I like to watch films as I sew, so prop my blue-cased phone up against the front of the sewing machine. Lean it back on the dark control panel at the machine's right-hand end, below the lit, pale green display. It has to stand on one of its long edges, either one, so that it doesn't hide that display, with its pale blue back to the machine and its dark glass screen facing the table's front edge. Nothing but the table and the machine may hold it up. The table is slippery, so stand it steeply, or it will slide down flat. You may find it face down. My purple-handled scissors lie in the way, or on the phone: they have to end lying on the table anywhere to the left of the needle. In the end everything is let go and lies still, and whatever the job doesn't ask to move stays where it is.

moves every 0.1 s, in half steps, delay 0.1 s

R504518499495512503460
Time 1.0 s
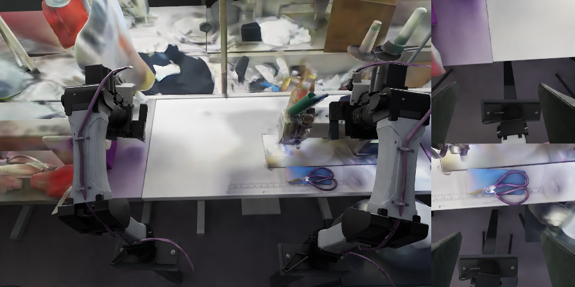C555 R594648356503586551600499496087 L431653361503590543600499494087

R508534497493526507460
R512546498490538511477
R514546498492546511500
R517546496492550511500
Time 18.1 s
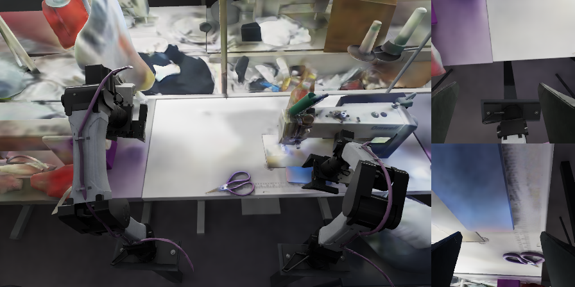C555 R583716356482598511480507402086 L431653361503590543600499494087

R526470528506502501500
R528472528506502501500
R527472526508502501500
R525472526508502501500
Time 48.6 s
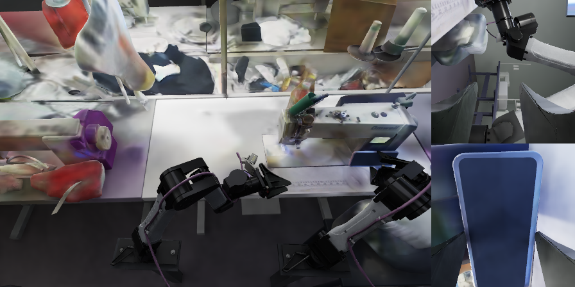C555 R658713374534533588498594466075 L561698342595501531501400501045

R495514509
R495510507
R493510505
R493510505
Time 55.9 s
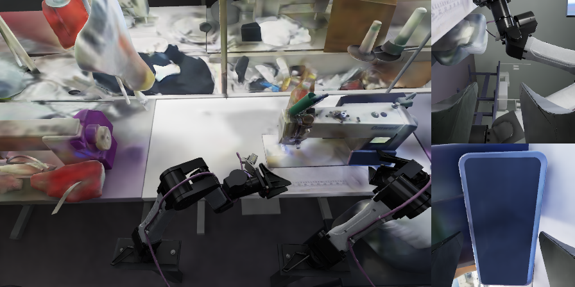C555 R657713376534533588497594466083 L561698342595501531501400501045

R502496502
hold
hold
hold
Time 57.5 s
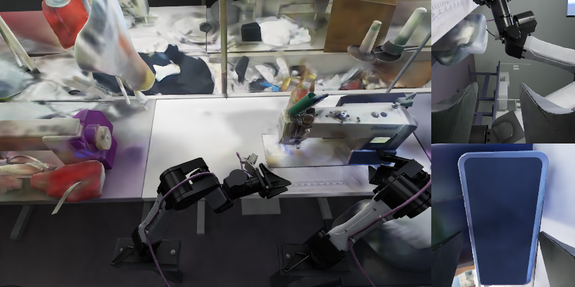C555 R657713376533531589498594467083 L561698342595501531501400501045

R495488465500502500500
R494490471
R494500471496504501500
R494522469491508507500
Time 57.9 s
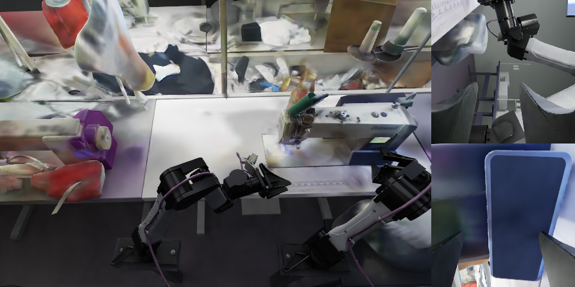C555 R658708376532527591502596471083 L561698342595501531501400501045

R496526467491508507500
R498528467491508507500
R498528467491508507500
R498526473491508505500
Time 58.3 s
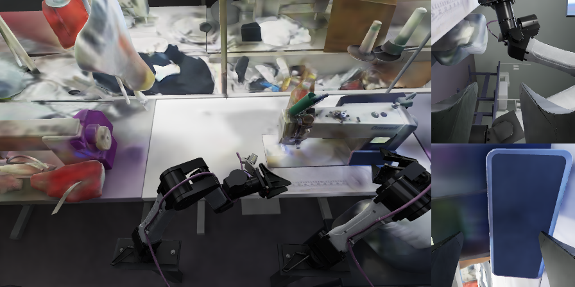C555 R658709374532528591500596471083 L561698342595501531501400501045

R498518484494506501500
R501510492496504499500
R505506495
R503504496
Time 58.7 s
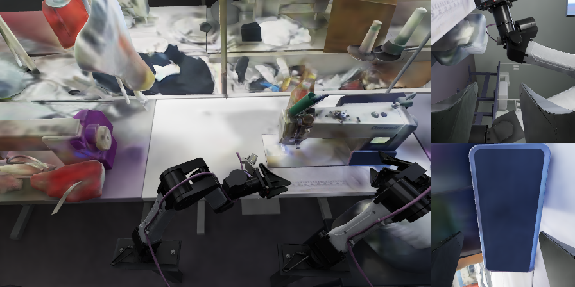C555 R657711372533530590498595469083 L561698342595501531501400501045

hold
hold
hold
hold
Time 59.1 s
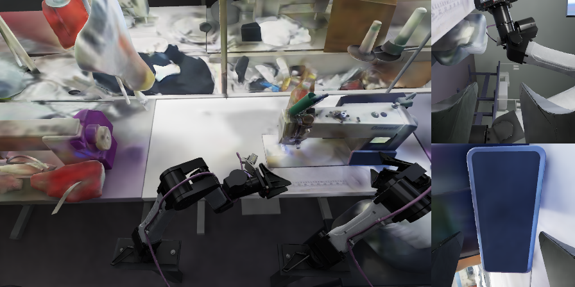C555 R657712372534531589498595468083 L561698342595501531501400501045

R500482484492500499500
R500464468486500500500
R508442459485500494500
R512432457484498488500
R513452476490496486500
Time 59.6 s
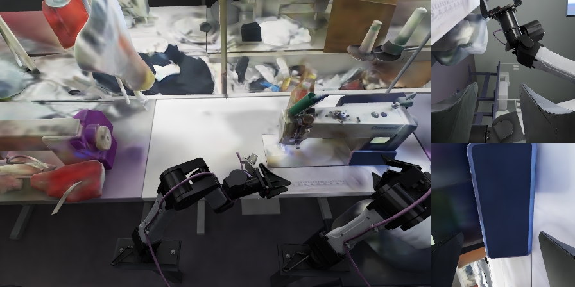C555 R655708365533542585492591459083 L561698342595501531501400501045

R519462497498496484500
R519472507502496486500
R519476509503498490500
R519474509505498493500
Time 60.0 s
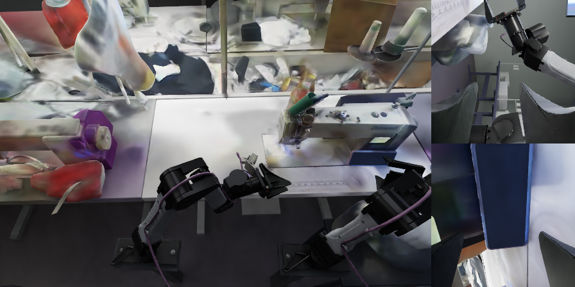C555 R655706362533545583494589455083 L561698342595501531501400501045

R519474509505498493500
R515480508503498494500
R503492505
R497498504
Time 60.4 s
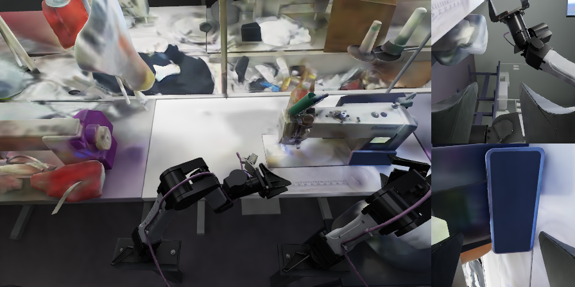C555 R658703363535542584498590456083 L561698342595501531501400501045

R494502501
R496502501
hold
hold
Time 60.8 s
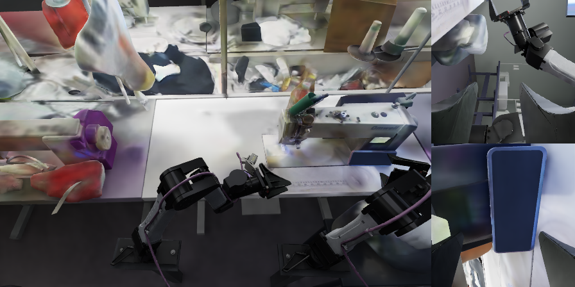C555 R658702363534542584498590456083 L561698342595501531501400501045

hold
hold
hold
hold
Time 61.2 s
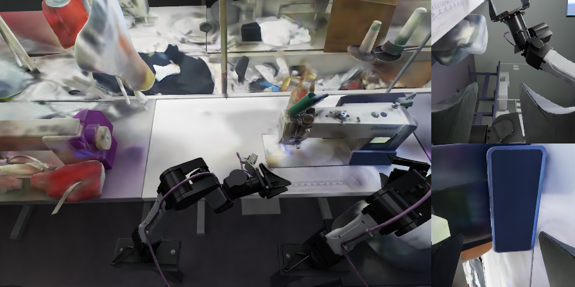C555 R658703363534542584498590456083 L561698342595501531501400501045

hold
hold
hold
hold
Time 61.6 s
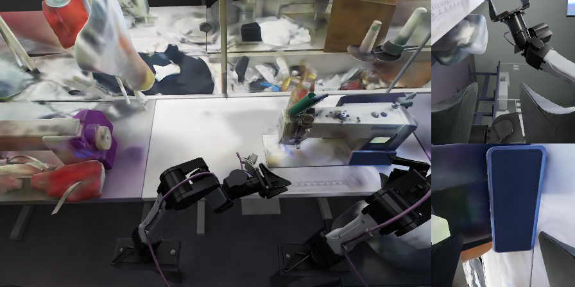C555 R658703363534542584498590456083 L561698342595501531501400501045

hold
hold
hold
hold
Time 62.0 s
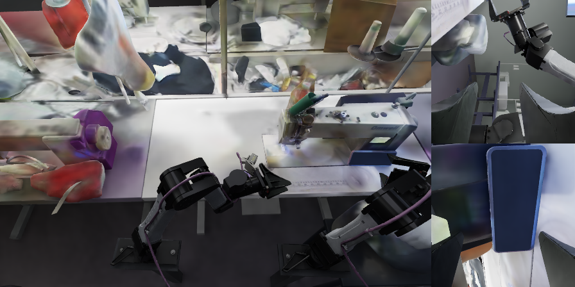C555 R658703363534542584498590456083 L561698342595501531501400501045

done
